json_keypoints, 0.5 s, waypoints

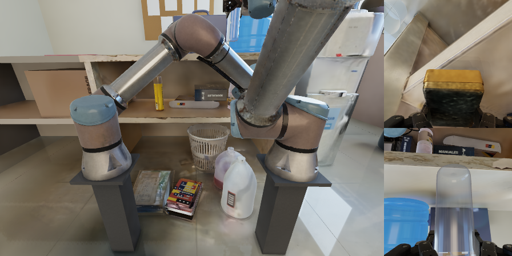R 403 -163 518, 95 9 -31, -9 100 0, 53. L 561 -425 49, 48 -43 -77, 67 74 0, 59. Camera -461 3 333, 92 3 -38, 2 -100 -1
{"right": {"points": [289.4, -173.6, 555.3, 406.3, -199.4, 517.7, 399.5, -126.3, 518.0]}, "left": {"points": [503.1, -373.2, 140.8, 587.0, -395.0, 48.8, 534.0, -454.2, 48.7]}}

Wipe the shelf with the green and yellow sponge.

{"right": {"points": [289.4, -173.6, 555.3, 404.4, -179.6, 517.8, 401.3, -146.1, 518.0]}, "left": {"points": [523.7, -392.6, 132.6, 594.0, -429.4, 40.5, 567.9, -458.5, 40.5]}}
